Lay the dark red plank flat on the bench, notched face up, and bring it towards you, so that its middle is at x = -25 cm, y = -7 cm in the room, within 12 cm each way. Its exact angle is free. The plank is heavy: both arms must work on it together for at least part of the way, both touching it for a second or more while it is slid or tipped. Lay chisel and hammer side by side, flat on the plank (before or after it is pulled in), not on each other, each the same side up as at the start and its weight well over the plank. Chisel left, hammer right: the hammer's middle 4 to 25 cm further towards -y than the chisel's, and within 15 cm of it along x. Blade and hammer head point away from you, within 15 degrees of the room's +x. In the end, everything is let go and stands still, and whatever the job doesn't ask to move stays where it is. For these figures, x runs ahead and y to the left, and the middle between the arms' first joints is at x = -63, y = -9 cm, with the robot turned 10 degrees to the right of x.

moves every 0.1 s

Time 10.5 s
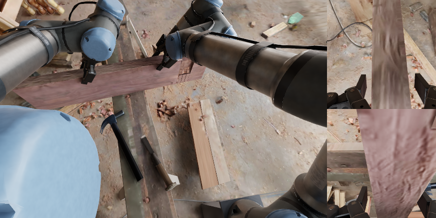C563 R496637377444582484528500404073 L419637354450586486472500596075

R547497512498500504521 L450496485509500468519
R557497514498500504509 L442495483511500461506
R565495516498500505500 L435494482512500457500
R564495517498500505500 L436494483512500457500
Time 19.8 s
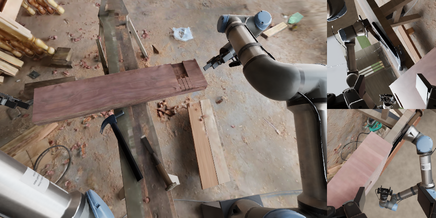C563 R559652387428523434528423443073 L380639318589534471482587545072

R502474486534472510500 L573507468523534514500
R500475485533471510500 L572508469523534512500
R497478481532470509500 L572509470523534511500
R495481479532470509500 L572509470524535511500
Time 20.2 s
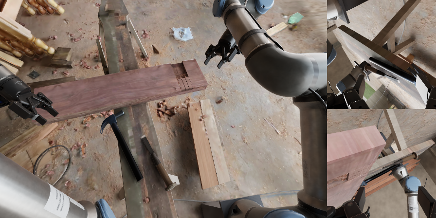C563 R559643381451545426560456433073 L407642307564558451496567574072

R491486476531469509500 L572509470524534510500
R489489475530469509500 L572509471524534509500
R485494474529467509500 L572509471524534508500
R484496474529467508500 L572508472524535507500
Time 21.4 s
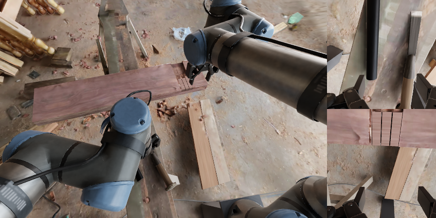C563 R540638354499599487592506539073 L488649277501600495583502556072

R478502473519478500500 L558506479508510500500
R478502472510489500500 L547506482503504500500
R487502483 L524503491
R495503492 L511502497
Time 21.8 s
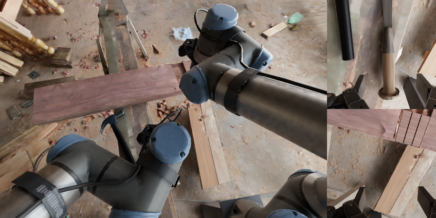C563 R534638345499600500585500553073 L503651271500600500586500551072

R501503501
R501503500
R501503500
R501503500
R501502500
hold
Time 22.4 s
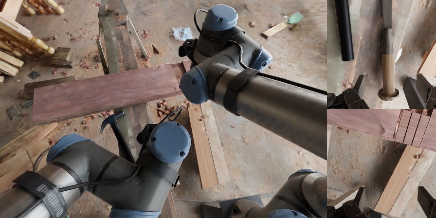C563 R534639345500600500585500553073 L503651271500600500586500551072

hold
hold
L498515503500499500484
L497529506500499500484
L497545505500499500485
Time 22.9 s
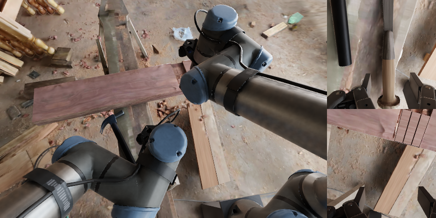C563 R534639345500600500585500553073 L503657273500600500586500552056

L498549503
L499542501
L500531500
L500514500
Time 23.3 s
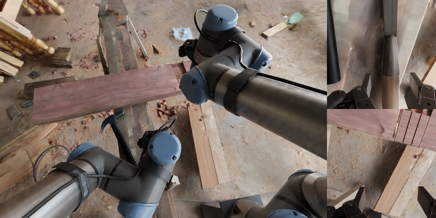C563 R534639345500600500585500553073 L502671273500600500586500552056

L500506499
hold
hold
L501500500500499500460
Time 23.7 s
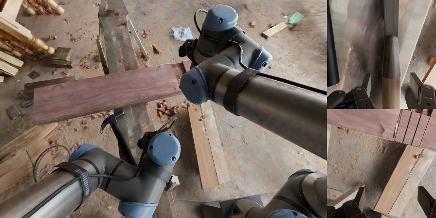C563 R534639345500600500585500553073 L502672273500600500585500552055

L501500500500499500460
L500500500500500500460
L500500500500501500464
L500500500500500500474
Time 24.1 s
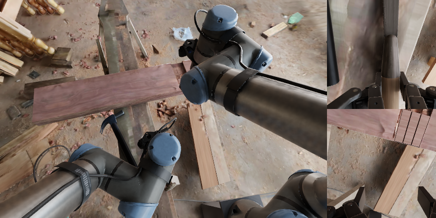C563 R534639345500600500585500553073 L502672273500600500586500552026

L500500500500499500474
L500500500500500500474
hold
hold
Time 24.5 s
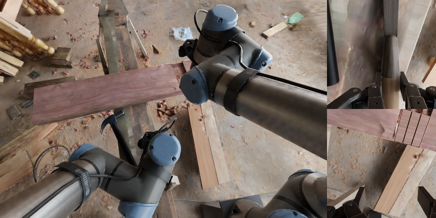C563 R534639345500600500585500553073 L502672273500600500586500552026

hold
hold
L500484500
L500468500
L498451505
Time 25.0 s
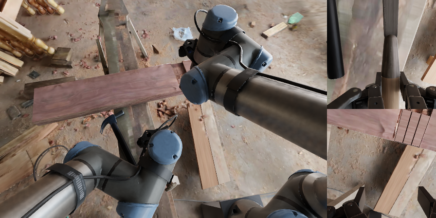C563 R534639345500600500585500553073 L502665273500600500586500552026

L495449508
L480465531500502500490
L466484551500504500490
L455499566500505500490
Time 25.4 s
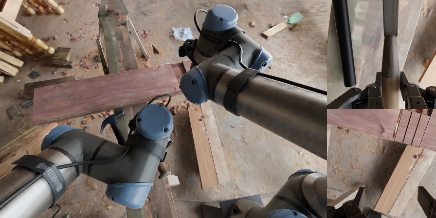C563 R534639345500600500585500553073 L494654285500600500587500549026

L455500565500504500490
L456500564500504500490
L456500565501505500490
L456500564500505500490
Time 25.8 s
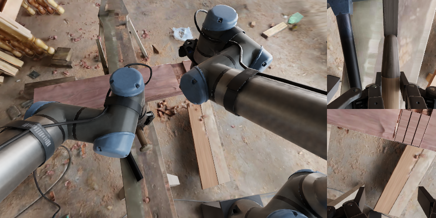C563 R534639345500600500585500553073 L477654308500600500590500544026

L455500565500505500490
L455500565500504500490
L455500565500505500490
L456501564500505500490
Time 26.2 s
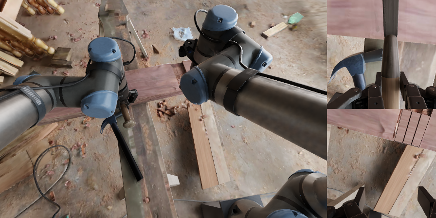C563 R534639345500600500585500553073 L461654332500600500592500539026

L456500564500505500490
L456501563500504500490
L456500564500504500490
L467511547500504500490
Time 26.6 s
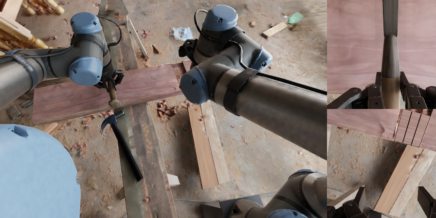C563 R534639345500600500585500553073 L445654355500600500594500534026

L479520530
L492522511
L496514506
L499506501
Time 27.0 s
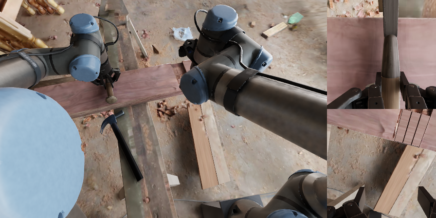C563 R534639345500600500585500553073 L442660360500600500595500532026

L499503500
hold
hold
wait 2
R488502495 L500500500500500500526
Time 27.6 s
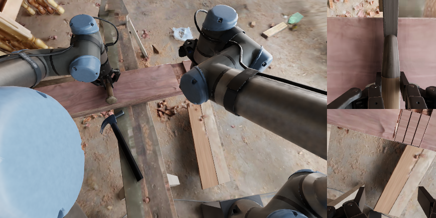C563 R534639345500600500585500553073 L441660360500600500595500532026

R476504489 L500500500500500500526
R456506481 L500486500500500500526
R447508476 L500471500500500500516
R438509473 L484464503499500500500
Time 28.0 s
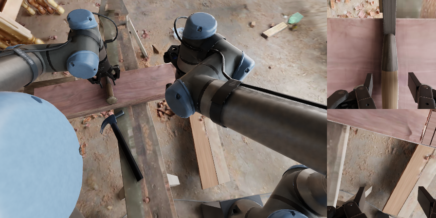C563 R519641338500600500585500553073 L441655360500600500595500532052

R438510472 L468468506498501499500
R436509472 L443484510496501499500
R436509472 L431496512496501498500
R436509472 L421507513495501499500
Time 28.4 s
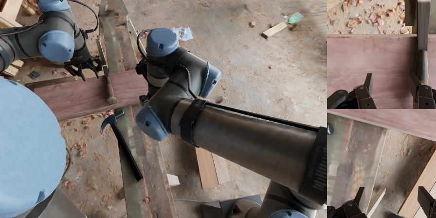C563 R496645327500600500585500553073 L421650363502600495595500531052

R436509472 L421508513495501498500
R436508472 L421508513494501499500
R436508472 L421508513494501498500
R437509473 L422508513494502499500
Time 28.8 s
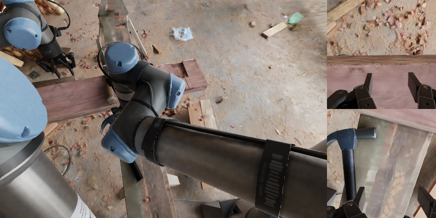C563 R473648317500600500585500553073 L392652368504599488595500530052

R438509473 L423508513495502498500
R451507479 L437506511496501499500
R463504483 L450505508497500499500
R482502492 L475503504
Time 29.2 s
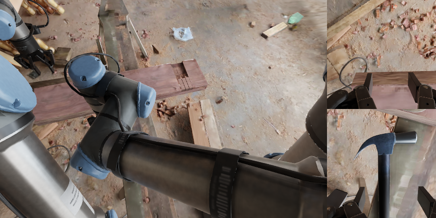C563 R457651309500600500585500553073 L370654372505599484596500529052

R491500496 L489502501
hold
hold
hold
R498515502500500500483
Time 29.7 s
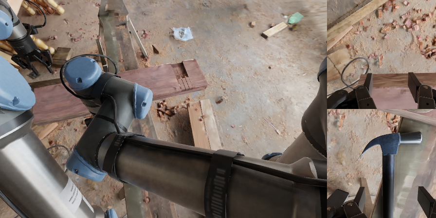C563 R456651309500600500585500553072 L368655372505598483596500529052

R497530504500500500483
R498546504500500500485
R500549503
R501542501
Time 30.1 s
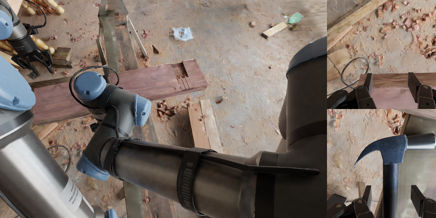C563 R455666310500600500585500553056 L368655372505598483596500529052

R501531500
R500515500
R500507500
hold
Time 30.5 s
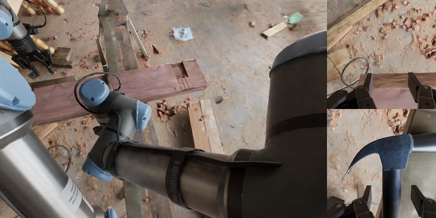C563 R455672310500600500585500553056 L368655372505598483596500529052

hold
hold
R500500500500500500460
R500500500500500500460
R500500500500500500460
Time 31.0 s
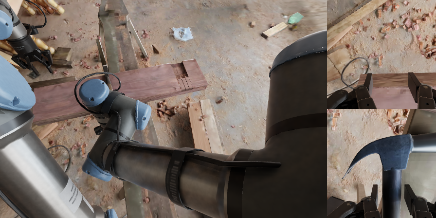C563 R455672310500600500585500553032 L368655372505598483596500529052

R500500500500500500462
R500500500500500500474
R500500500500500500474
R500500500500500500474
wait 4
R500484500
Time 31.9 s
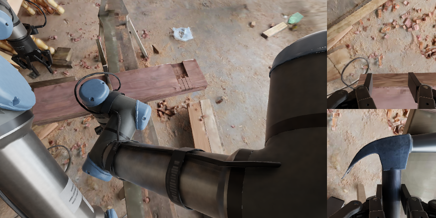C563 R455672310500600500585500553027 L368655372505598483596500529052

R500469500
R499451500
R499446500
R500443503
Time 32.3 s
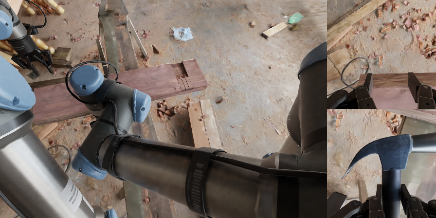C563 R455656310501600500585499553027 L368655372505598483596500529052

R501444505
R512462530500502501490
R522480552500504501490
R530496570500505500490
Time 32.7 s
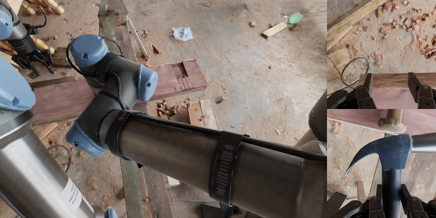C563 R460644322500600500587500550027 L368655372505598483596500529052

R529498569500505500490
R529499570500505500490
R530499570500505500490
R530499570500504500490
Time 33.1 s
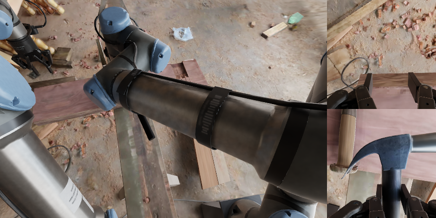C563 R471644348500600500590500545027 L368655372505598483596500529052

R530499569500504500490
R526506562500504500490
R523513553500504500490
R513523530
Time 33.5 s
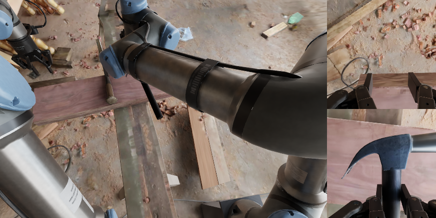C563 R479648369500600500592500540027 L368655372505598483596500529052

R506528513
R500531500
R500531500
R500522500
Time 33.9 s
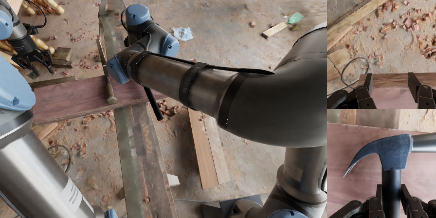C563 R480658371500600500592500540027 L368655372505598483596500529052

R500515500
R500505500
R500503500
hold
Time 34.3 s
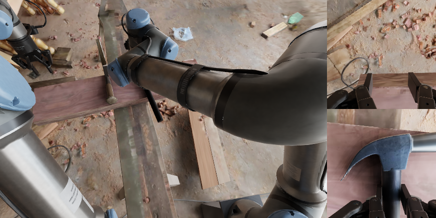C563 R480660371500600500592500540027 L368655372505598483596500529052

hold
hold
hold
R500501499500500500526
R500501499500500500526
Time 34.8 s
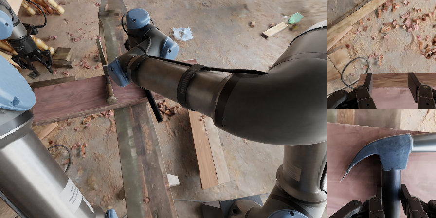C563 R480661371500600500592500540031 L368655372505598483596500529052

R500487499500500500526
R500472500500500500517
R511463511499500500505
R522466522498501500500
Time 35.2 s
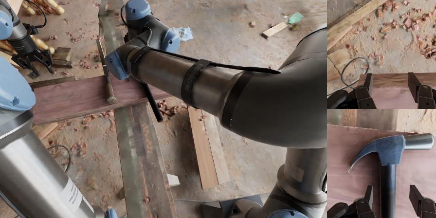C563 R482652373500600499592500540053 L368655372505598483596500529052

R541483539496503499500
R551497547495504498500
R559508554495504498500
R558508554495504498500
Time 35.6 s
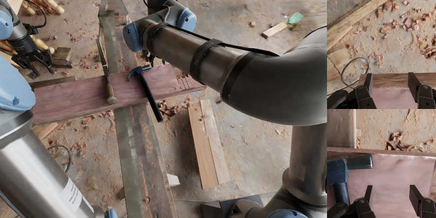C563 R500650390502600494593500536053 L368655372505598483596500529052

R557508554495504499500
R557508554494504498500
R558508553494504498500 L501511497496500499500
R558509553494504498500 L503522493492500498500
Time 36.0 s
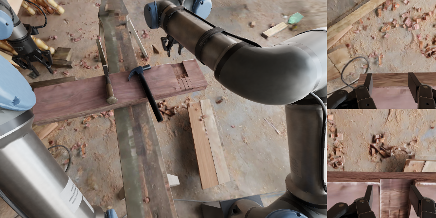C563 R521653410504599486595500531053 L369656371506598481596500529052

R545525535491503497500 L503535490489500497500
R532539517487501496500 L504539489488500496500
R516551496485500496500 L503541489487500496500
R510550490485500496500 L504540489487500496500
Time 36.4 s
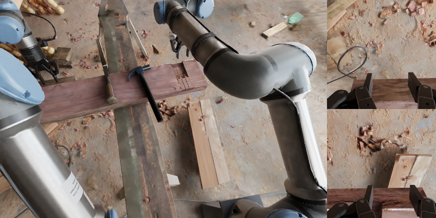C563 R532667416509595471596500529053 L370669367511594466596500529052

R505545486487501496500 L503537489488500497500
R504539489489500497500 L503533490490500497500
R503523494494500498500 L502520494494500498500
R501510498 L501510498
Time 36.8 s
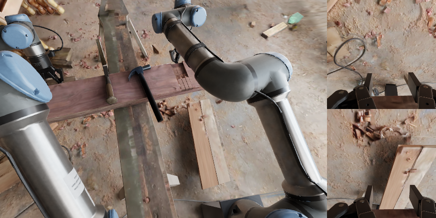C563 R533680413512591460596500529053 L371679364514589457596499529052

L500502500
L500502500
L500502499
L500502500
L500502500
hold
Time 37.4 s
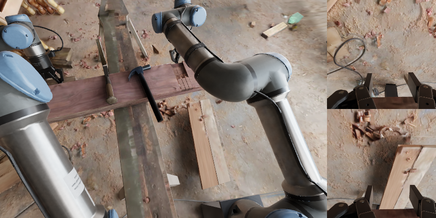C563 R533680413512591460596500529053 L371679364514589457596499529052

hold
hold
R501500497 L501500497
R502499495499500500500 L502500495
R502498493 L502499493
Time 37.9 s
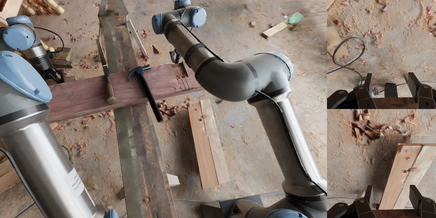C563 R533680411513590459596500529053 L372680363514589456596499529052

R501496494 L501497494
R501497493499500500500 L501497493
R501497493 L500497493
R502497491 L501497492
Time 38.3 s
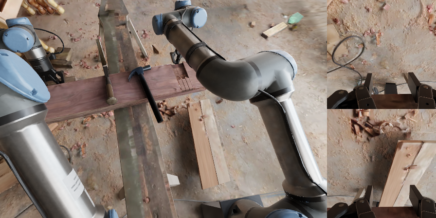C563 R534680409513590458596500529053 L372680361514589456596499529052

R502498490499500500500 L501497491
R503497490 L501497490
R502496491499501500500 L501496490
R502496491 L501496490
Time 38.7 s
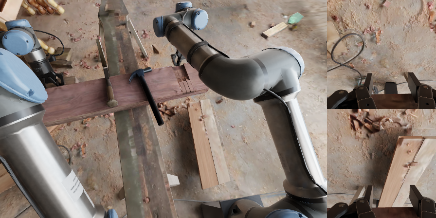C563 R535680405513589457596500529052 L373680357514589456596499529052

R502496491 L501496490
R503497491 L502497490
R503497490 L502497490
R502497490 L502497490
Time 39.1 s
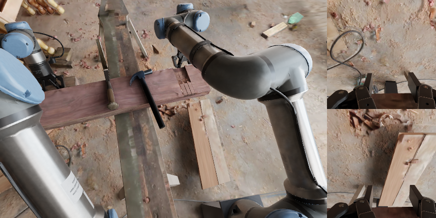C563 R536680402513589457596500528052 L375680354514589456596499529052

R502496490 L501497490
R502496490 L501497489
R503496490 L502497489
R503497489 L502496488
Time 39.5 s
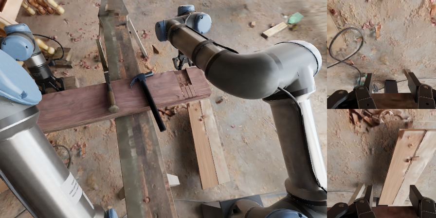C563 R537680398513589457596500528052 L376680350514589457596499529052

R503497489 L502496488
R503497489 L502497488
R503496489 L502497488
R503496488 L502497488
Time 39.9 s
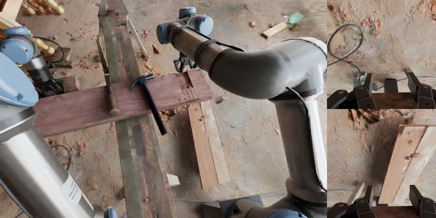C563 R539679394513589457596500528052 L377679346514589457596499529052

R503496488 L502497488
R503497488 L502497488
R503497488 L502497487
R503497488 L502497487
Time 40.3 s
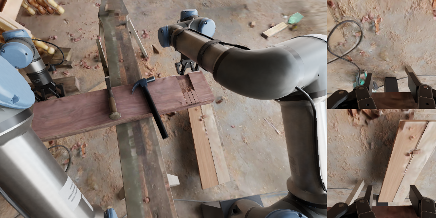C563 R540679390513589457596500528052 L378679342514589457596499529052

R503496488 L502497487
R503496488 L502497488
R503497488 L502496487
R502497488 L502497488
